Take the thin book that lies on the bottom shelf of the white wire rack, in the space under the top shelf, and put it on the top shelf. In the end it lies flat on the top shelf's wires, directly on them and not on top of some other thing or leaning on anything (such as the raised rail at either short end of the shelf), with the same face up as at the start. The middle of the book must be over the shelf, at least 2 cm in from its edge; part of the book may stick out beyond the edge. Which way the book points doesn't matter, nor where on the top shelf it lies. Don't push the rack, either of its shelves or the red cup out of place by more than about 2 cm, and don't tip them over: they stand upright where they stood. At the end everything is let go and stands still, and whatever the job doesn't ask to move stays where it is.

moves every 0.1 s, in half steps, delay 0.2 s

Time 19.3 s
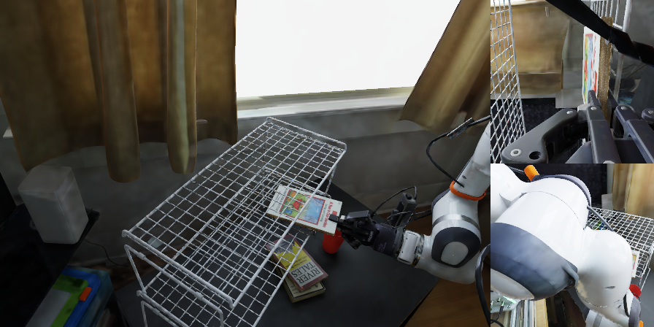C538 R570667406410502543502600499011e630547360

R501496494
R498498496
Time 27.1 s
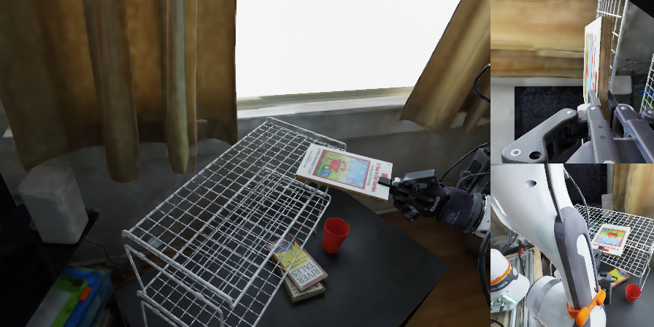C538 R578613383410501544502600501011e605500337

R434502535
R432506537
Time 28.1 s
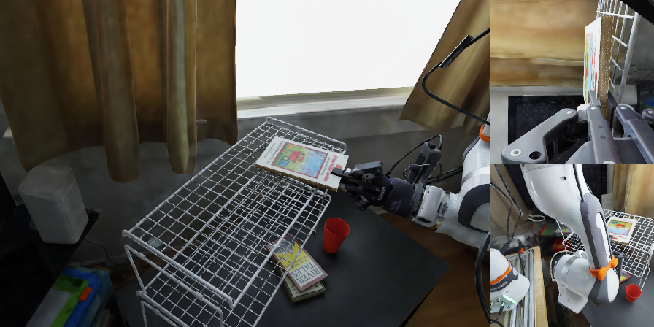C538 R558619395411501546501600500011e595504340

R496514504
R494510503
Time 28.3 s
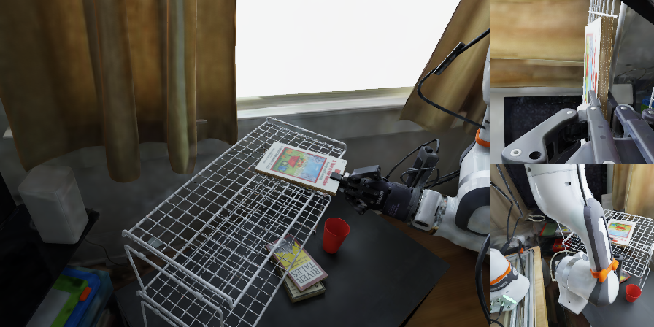C538 R558622395411502546502600499011e595505341

R494508501
R494508501
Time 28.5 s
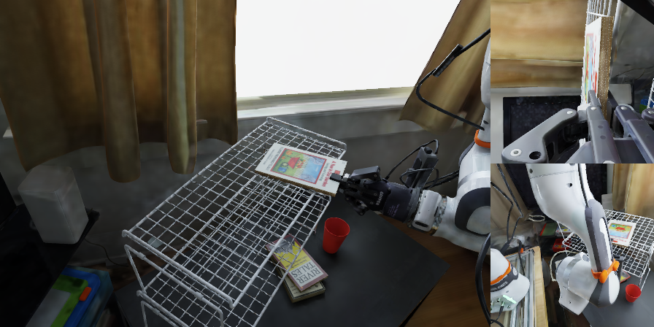C538 R558622395411502546502600499011e594506341

R494508499496500498530
R494508499496500498530
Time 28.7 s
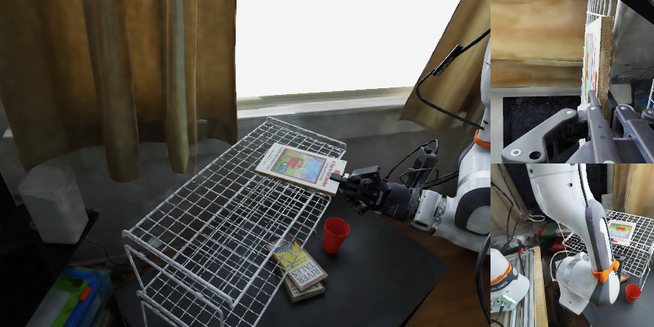C538 R558622395411502546502600499011e594506341

R496508500496500498528
R498508502496502498518
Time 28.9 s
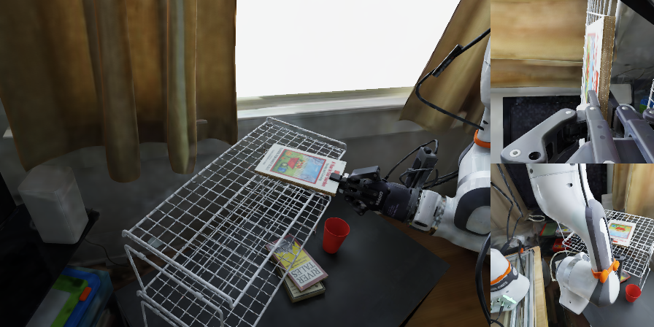C538 R558622395411502546502600499017e594506341

R500508502496502498509
R500508500
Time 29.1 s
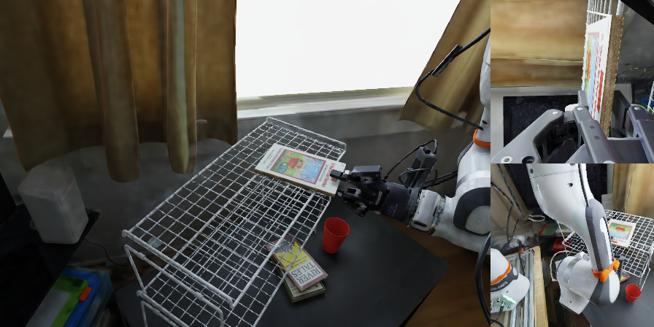C538 R558622395411502546502600499036e594506341

R500508500
R500508500
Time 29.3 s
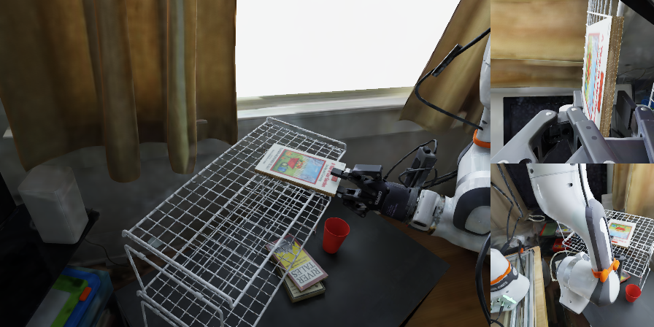C538 R558622395411502546502600499040e594506341

R500508500
R500508498
R500506500
hold
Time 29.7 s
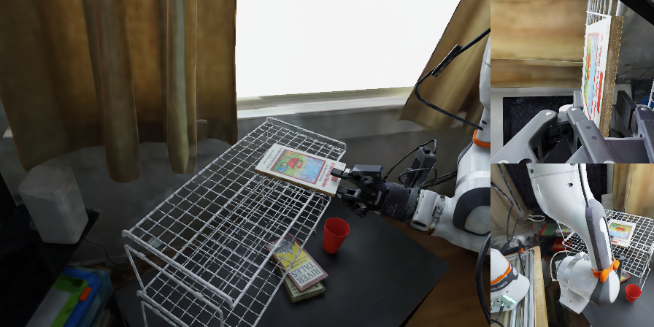C538 R557623395411502546502600499040e594506341

R515502496
R525500491
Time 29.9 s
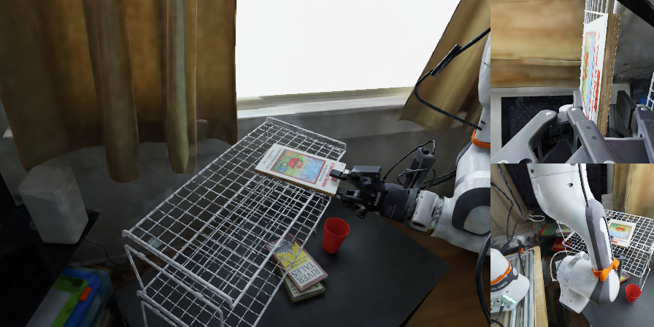C538 R557623395411503546503600499040e594506341

R545500479
R560500466
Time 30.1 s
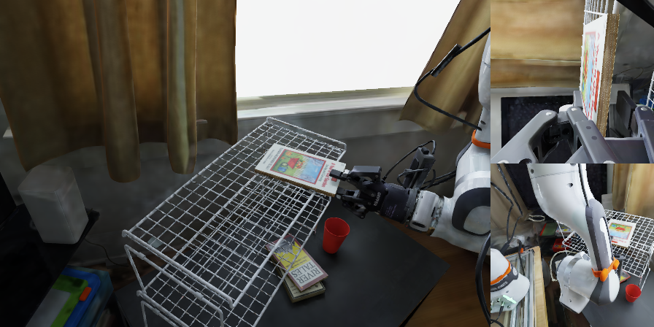C538 R557623395411503546503600499040e594506342

R552500468
R552492466
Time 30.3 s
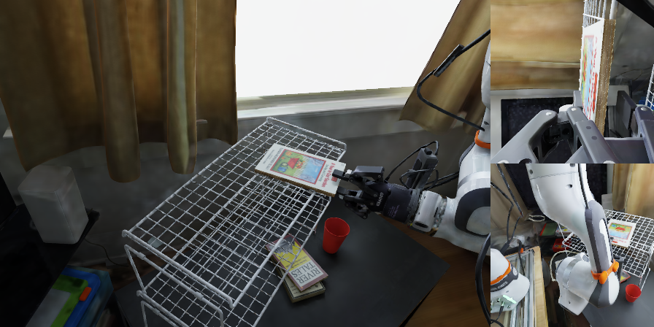C538 R560624395412504547503600498040e595506342

R544486465
R540484462
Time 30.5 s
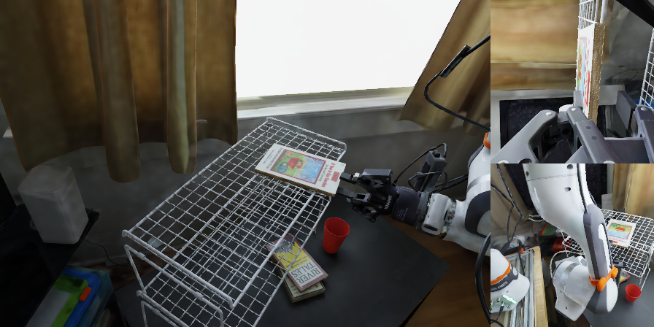C538 R564624394412505548504600497040e597506342

R534484466
R534470466
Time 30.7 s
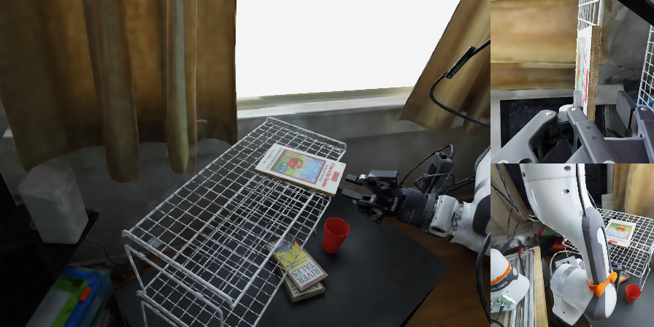C538 R567624392412505548504600496040e599506342

R534454466
R525456471
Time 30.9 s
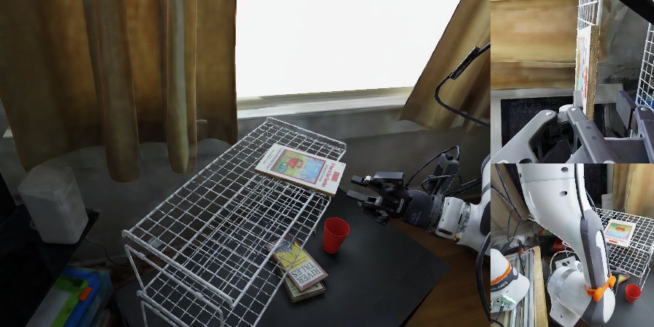C538 R569624391412505548504600496040e600505342

R517458478
R508466481
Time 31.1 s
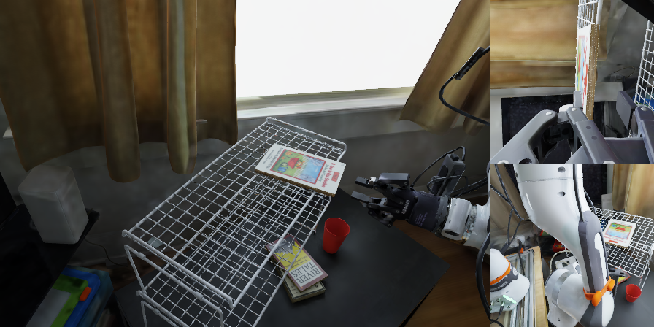C538 R571623390412506547504600496040e600505342

R504472480
R504476480
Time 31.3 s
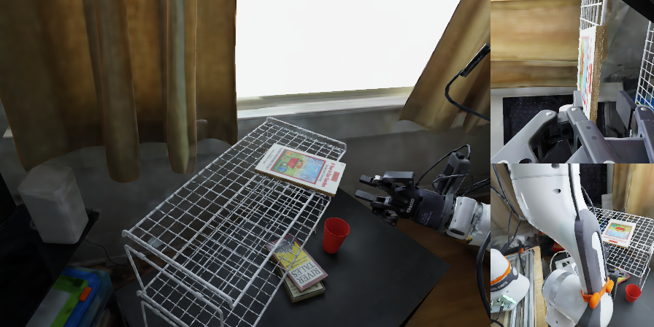C538 R573622389412505547504600497040e601504341

R504478482
R504478482
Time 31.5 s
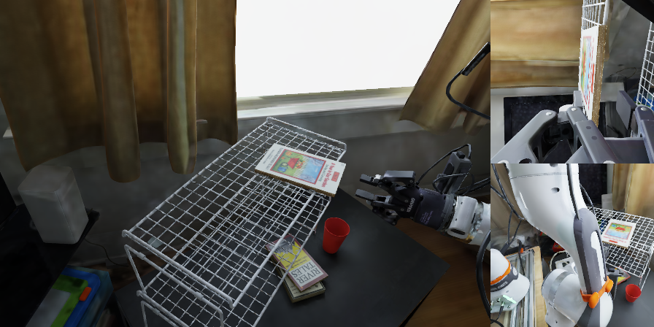C538 R572621389412505547504600497040e601503341

R504478482
R504478482
R504478482
R506478487
R505482492
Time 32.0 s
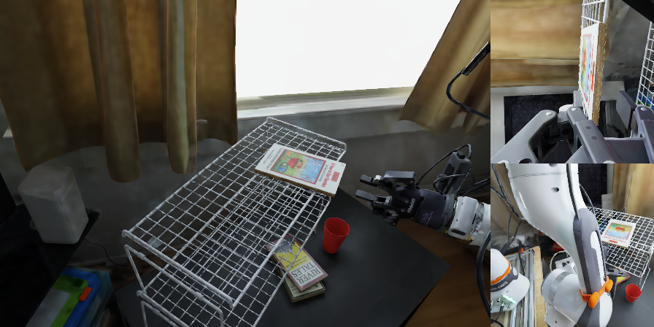C538 R572621388412505547504600497040e601503341

R502490496
R500496498
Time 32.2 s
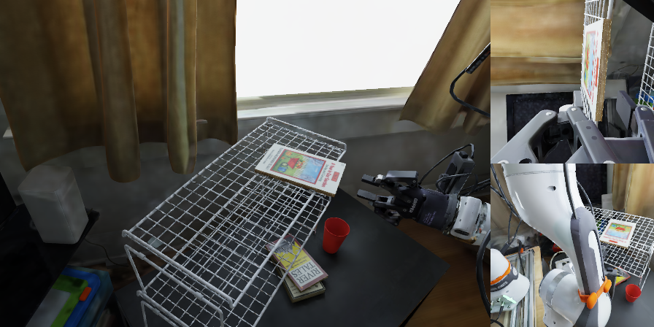C538 R573619387412504546503600497040e602502340

hold
hold
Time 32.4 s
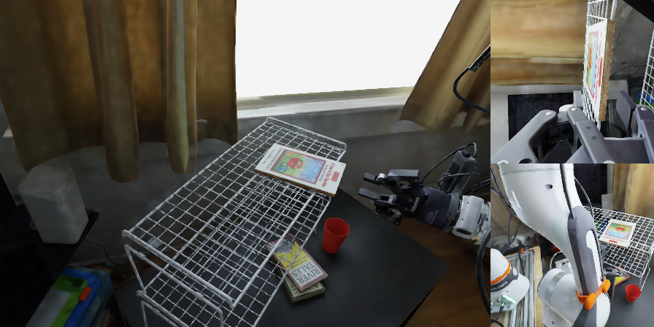C538 R573618387412504547503600497040e602502339

hold
hold
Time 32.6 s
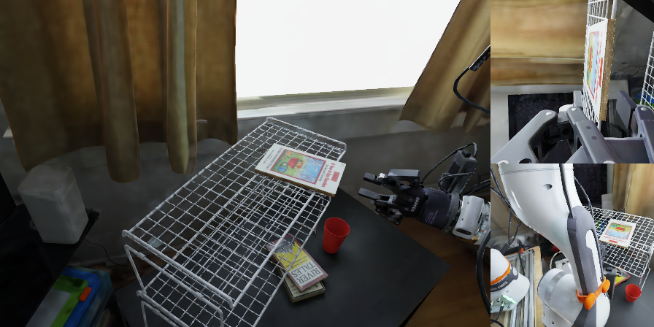C538 R573618387412504547503600497040e603501339

hold
hold
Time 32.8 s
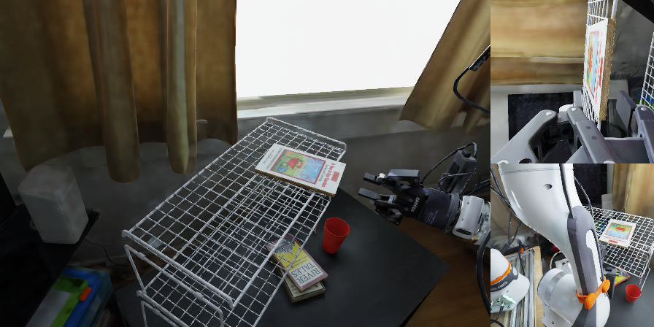C538 R573618387412504547503600497040e603501339

hold
hold
